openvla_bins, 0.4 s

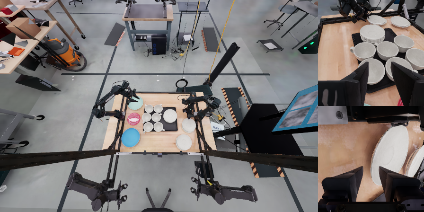R 348 138 1051, -1 90 44, 0 44 -90, 30. L -217 -60 920, 84 44 31, -30 86 -41, 32. Camera 1055, 0 -41 -91

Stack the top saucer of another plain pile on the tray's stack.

128 135 129 128 128 127 28 128 128 128 128 128 128 102
